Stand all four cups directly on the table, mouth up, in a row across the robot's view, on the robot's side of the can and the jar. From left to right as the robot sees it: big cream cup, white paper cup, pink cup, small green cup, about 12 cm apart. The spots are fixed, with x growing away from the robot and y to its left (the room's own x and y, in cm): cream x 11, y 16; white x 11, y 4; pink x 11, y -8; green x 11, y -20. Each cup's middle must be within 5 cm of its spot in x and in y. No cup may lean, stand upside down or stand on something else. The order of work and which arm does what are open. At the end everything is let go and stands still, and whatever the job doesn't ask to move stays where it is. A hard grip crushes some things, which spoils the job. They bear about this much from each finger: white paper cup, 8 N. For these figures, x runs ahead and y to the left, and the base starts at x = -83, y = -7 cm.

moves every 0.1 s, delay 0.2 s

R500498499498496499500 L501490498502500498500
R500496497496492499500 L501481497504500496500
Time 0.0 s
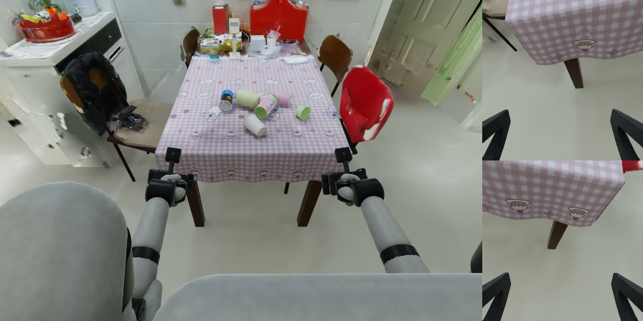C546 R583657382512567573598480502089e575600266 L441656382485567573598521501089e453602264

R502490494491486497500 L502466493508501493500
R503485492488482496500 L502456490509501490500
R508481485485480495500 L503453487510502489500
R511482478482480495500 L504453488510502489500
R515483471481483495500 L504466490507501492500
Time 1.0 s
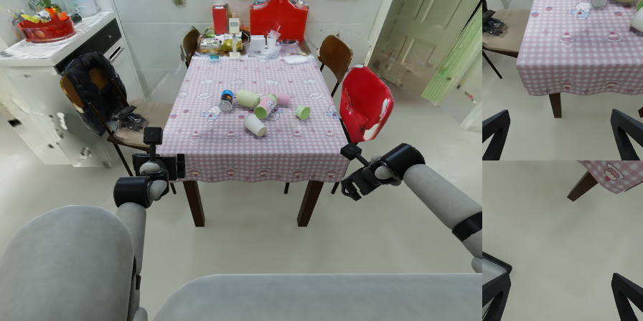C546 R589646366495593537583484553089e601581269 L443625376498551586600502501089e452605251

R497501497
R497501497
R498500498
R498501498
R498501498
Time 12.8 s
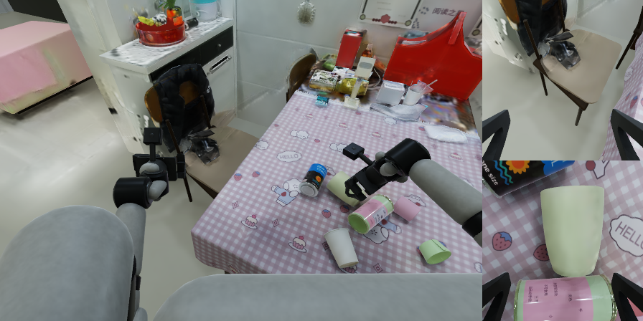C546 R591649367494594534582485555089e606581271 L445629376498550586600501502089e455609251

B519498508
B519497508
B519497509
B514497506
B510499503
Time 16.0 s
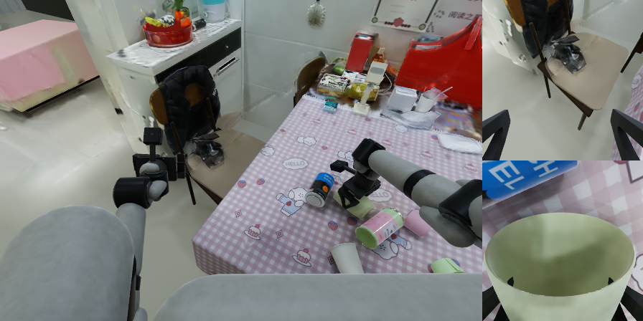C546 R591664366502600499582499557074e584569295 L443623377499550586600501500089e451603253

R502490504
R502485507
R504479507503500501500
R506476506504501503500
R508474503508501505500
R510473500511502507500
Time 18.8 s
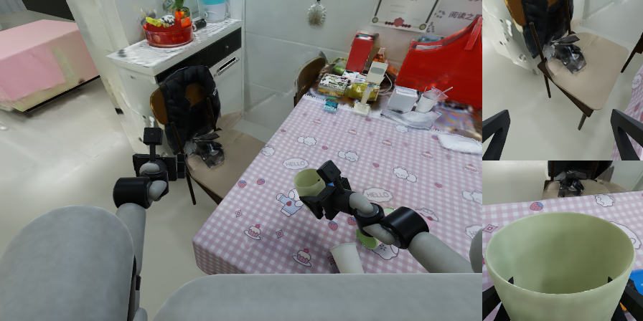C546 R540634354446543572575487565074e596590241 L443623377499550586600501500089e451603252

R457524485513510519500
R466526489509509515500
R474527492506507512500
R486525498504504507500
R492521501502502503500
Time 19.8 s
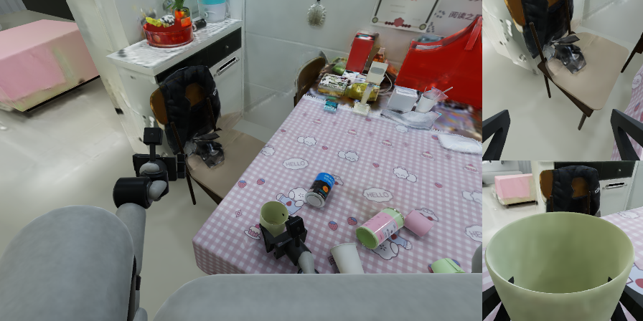C546 R520656346451509587587500549074e568605236 L443623377499550586600501500089e451603252

R498502501
R498502500
R498502500
R499502500
R499502500
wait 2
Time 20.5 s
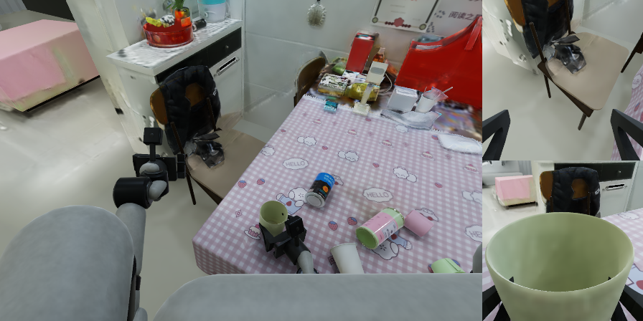C546 R520656346450508586587500550074e567605237 L443623377499550586600501500089e451603252

hold
hold
R499501499500500500516
R499500500500500500516
R500499500500500500511
R500497501
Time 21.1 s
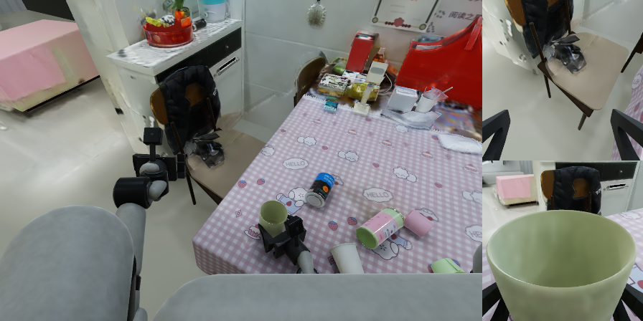C546 R520657346450509586587499550088e567605237 L443623377499550586600501500089e451603252

hold
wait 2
R502495497
R504492494
R508485485
R512483477
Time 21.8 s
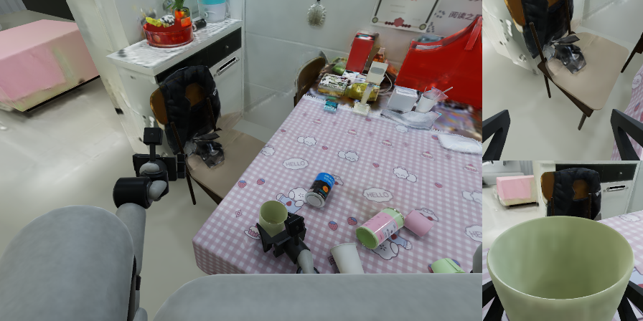C546 R520653347450507586586498551089e569604234 L443623377499550586600501500089e451603252

R517477472497501500500
R521474471495502499500
R526477474489502497500
R526482476483501497500
R528486480479501496500e556462498
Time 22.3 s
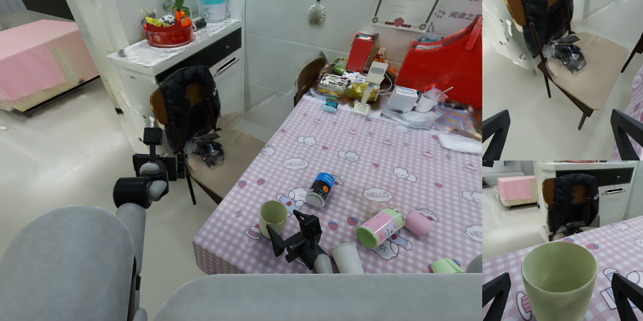C546 R528640336451514586587501550089e583596224 L443623377499550586600501500089e451603252

R529490482475501495500e558459511
R530495484473500493496
R529494486474501493500
R527501483473501494495
R538502486470500490500e550393592
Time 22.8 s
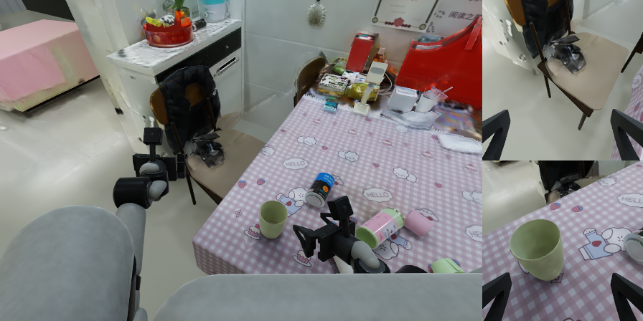C546 R541633328454549574588516544085e606575229 L443623377499550586600501500089e451603252

R549496495472501487500e526408567
R545495498476502489500
R538503495476502492500
R535509489473502493500
R534512491474502494500
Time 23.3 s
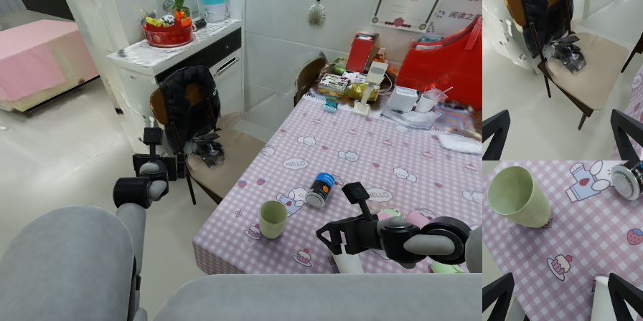C546 R557635321463583541591525532083e621546255 L443623377499550586600501500089e451603252

R530512496476503495500
R527517495478503496500
R523517497479502496500
R516513500485502497500e490507523
R512506507491501497500
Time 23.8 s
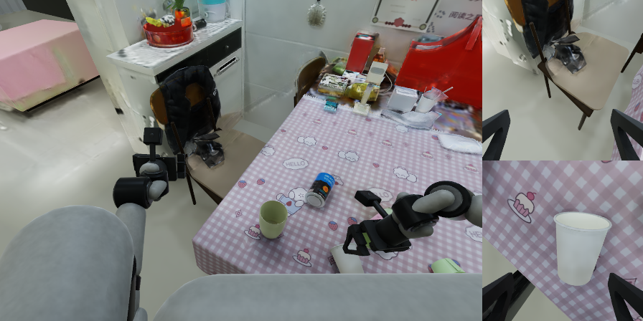C546 R573644313472596498595528517083e619550258 L443623377499550586600501500089e451603252

R505500509497500499500
R501501503
hold
R499501498
R500501498
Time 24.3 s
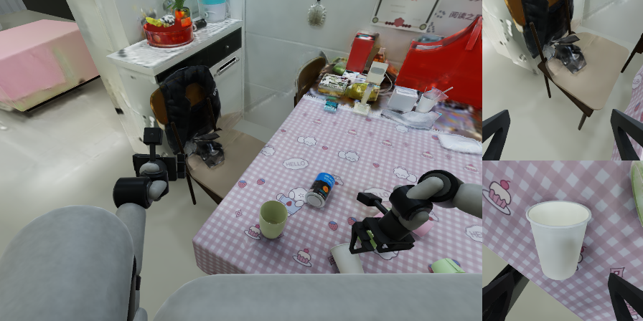C546 R577646316475596492595526514083e616552264 L443623377499550586600501500089e451603252

hold
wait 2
R498506499
R496512498
R494522496
R494528494e493512506
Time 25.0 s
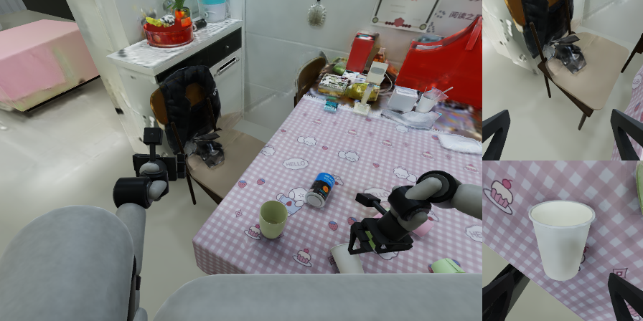C546 R576647315474596491595527515083e616554264 L443623377499550586600501500089e451603252

R492530494e492512507
R492526500
R495518510503501500500
R494517504
R496514501
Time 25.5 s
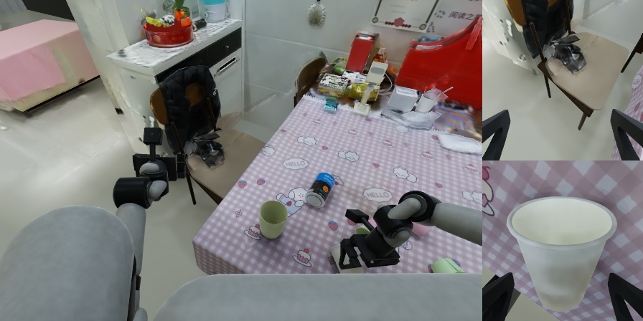C546 R573660312475596489595526515083e612560266 L443623377499550586600501500089e451603252

R497510501e496500506
R499505503501501500495e498496506
R501500504501501500495
R502497510502501500495
R502498507502501500495
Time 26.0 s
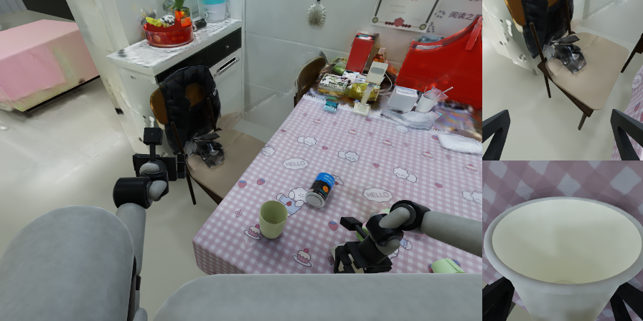C546 R571665310475596488595527515078e611562267 L443623377499550586600501500089e451603252

R502499505502501500495
R501499505502501500495
R501499503501500500495
R501500502500500500495
R501500501500500500495
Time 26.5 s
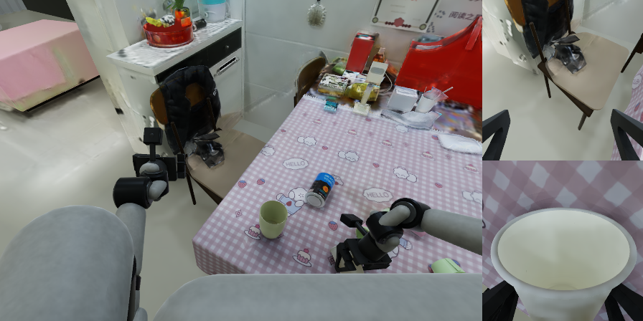C546 R571665312475596490595527514069e611562267 L443623377499550586600501500089e451603252

R502499501500500500495
R501499500500500500495
R501500500500500499495
hold
hold
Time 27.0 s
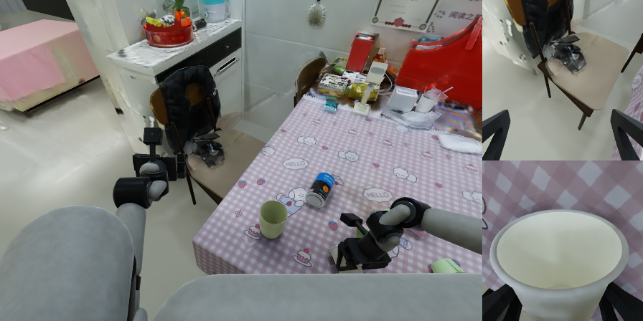C546 R571665312474596490595527514060e611562267 L443623377499550586600501500089e451603252

hold
hold
hold
R500496500
R500492500501500500500
R499484501504501501500
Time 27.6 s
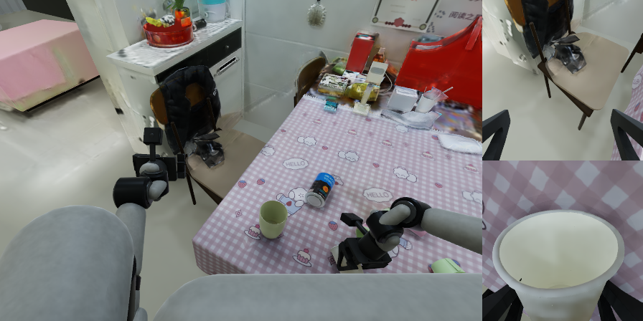C546 R571665312475596490595526514059e611561267 L443623377499550586600501500089e451603252

R501478500506502501500
R503472498510504501500
R503468498513505502500e515454487
R505468496514505502500e512451486
R505469497514504502500
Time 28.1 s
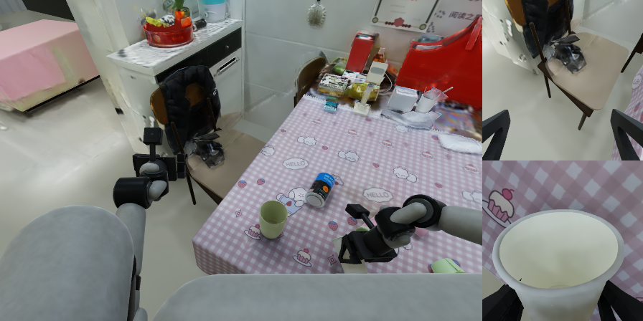C546 R570653314472596506595527515059e616550263 L443623377499550586600501500089e451603252

R504474503513503501500
R503483499508502501500
R501494496503501501500
R499498498
R498500498
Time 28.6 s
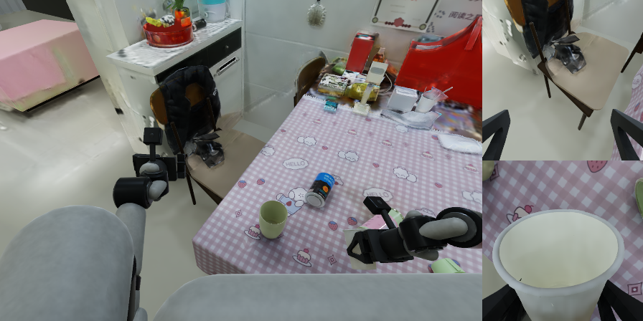C546 R572642314472593524596526514059e619535258 L443623377499550586600501500089e451603252

R498500498
R498501497
R498501497
R498500499
hold
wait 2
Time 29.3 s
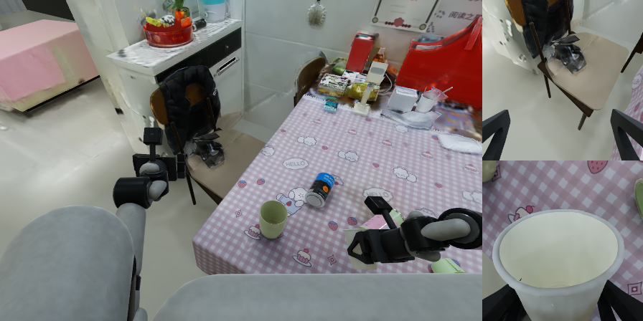C546 R571642314471593525595526514059e619536258 L443623377499550586600501500089e451603252

R497503506504499501500
R495506513508498502500
R490510524513497504500
R486513532517496505500
R481512537521495507500
R478512535523494508500
R477509529523494507500
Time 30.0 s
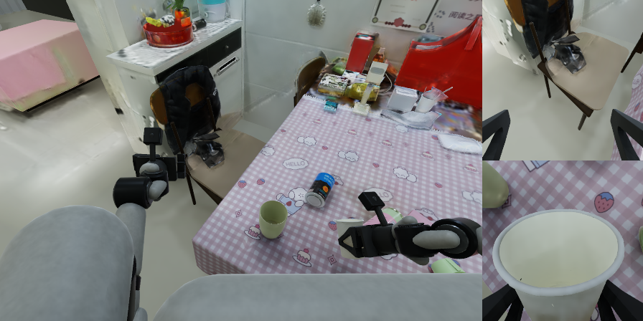C546 R566645326463581545592527528059e618543258 L443623377499550586600501500089e451603252

R477507524523493507500
R477504517523492507500
R479504512523492506500
R478504501522491505500
R478504494522490505500
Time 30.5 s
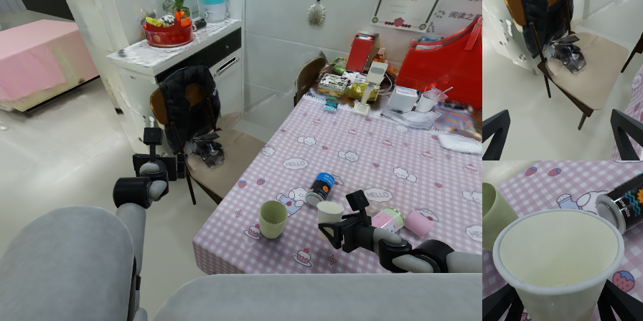C546 R556647338447551568584519551059e615560257 L443623377499550586600501500089e451603252

R480507485520490504500
R482510481518491502500
R486515482513493501500
R489519487509495501500
R494520494504498501500
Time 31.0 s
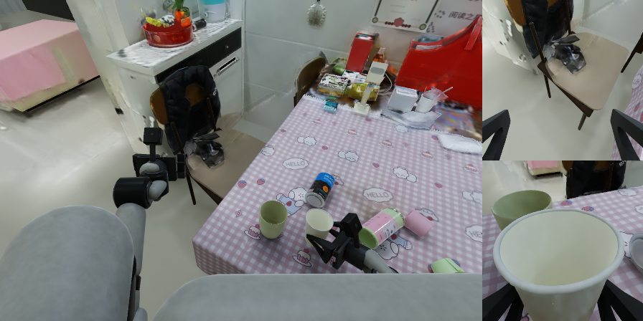C546 R547650331433525569572502569059e609574252 L443623377499550586600501500089e451603252

R496520498
R498515501
R499512503
R499508503
R500506502
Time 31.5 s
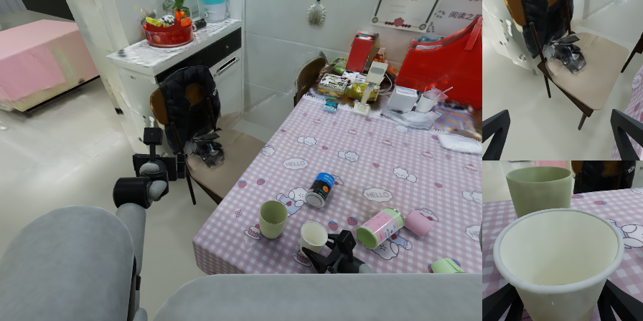C546 R546659329431522568570500571059e603582250 L443623377499550586600501500089e451603252

R500503502
R500501502
R500500502
R500500502
R500501502
